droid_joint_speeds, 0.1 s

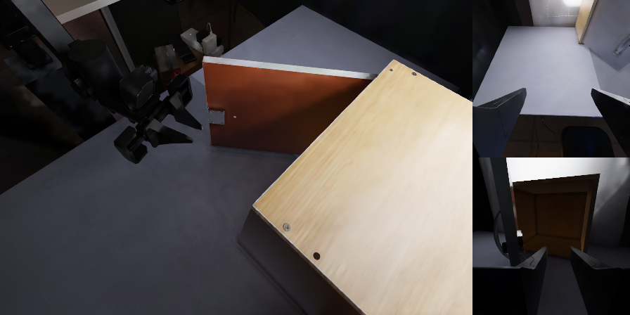R joints 8 129 68 62 -8 0, 587 -140 129, 96 29 2, 29 -96 1, 28. L joints 0 70 73 -45 -1 -1, 352 254 264, 74 1 -67, 2 -100 1, 86. Camera 787 -254 458, -29 36 -89, 72 69 5

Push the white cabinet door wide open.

[-0.03, 0.24, 0.53, -0.31, -0.46, 0.06, 0.67, 0.00, 0.00, 0.00, 0.00, 0.00, 0.00, 0.00]
